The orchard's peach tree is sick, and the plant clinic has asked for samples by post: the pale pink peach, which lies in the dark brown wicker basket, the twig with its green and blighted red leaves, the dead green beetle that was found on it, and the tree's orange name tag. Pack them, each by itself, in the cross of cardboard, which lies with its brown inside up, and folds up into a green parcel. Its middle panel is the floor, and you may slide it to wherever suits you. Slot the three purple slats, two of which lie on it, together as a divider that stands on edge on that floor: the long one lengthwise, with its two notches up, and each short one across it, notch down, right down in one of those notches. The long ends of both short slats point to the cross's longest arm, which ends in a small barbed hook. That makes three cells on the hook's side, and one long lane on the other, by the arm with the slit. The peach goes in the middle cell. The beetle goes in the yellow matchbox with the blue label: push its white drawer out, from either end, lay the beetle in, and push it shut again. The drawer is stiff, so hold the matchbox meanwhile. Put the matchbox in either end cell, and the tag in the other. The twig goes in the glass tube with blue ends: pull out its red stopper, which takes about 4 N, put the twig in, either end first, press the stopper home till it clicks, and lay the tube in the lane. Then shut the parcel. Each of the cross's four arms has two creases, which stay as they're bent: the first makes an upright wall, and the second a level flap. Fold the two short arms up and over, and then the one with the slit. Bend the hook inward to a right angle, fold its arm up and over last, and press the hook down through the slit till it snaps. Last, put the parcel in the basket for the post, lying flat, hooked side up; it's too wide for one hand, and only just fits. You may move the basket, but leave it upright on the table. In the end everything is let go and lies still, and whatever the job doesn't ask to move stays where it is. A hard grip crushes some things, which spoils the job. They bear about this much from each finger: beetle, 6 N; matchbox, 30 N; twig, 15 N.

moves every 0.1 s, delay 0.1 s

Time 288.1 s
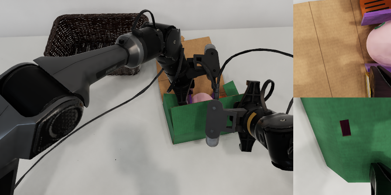C560 R548633317506576565509435576000 L522643337531595504498505400000

R499504499
R498504499
R499502496 L500496500
R499500494 L499492502
R499500494 L499489506
R500500495 L498486511
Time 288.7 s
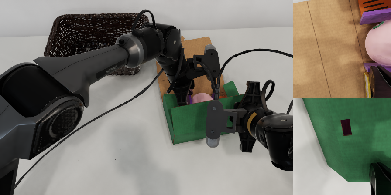C560 R548633317506577564509436576000 L522643336530595503497504400000

R500500497 L498485520
R500499498 L496484526502498498500
R498503503 L496484526503498498500
R497507507 L497484523504498497500
R495511511 L496484522505497497500
